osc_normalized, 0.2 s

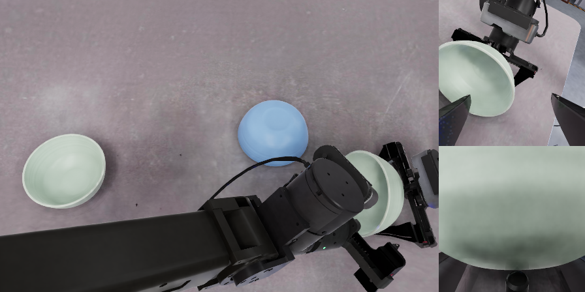R 309 -233 14, -9 78 -61, 99 10 -1, 89. L 242 -188 120, 28 -77 -57, -84 -49 24, 89. Camera 79 4 604, 49 3 -87, 5 -100 0

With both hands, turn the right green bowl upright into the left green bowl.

[0.000, 0.000, 0.000, 0.000, 0.000, 0.000, -1.00, -0.020, -0.003, -0.012, 0.008, 0.026, 0.020, -1.00]
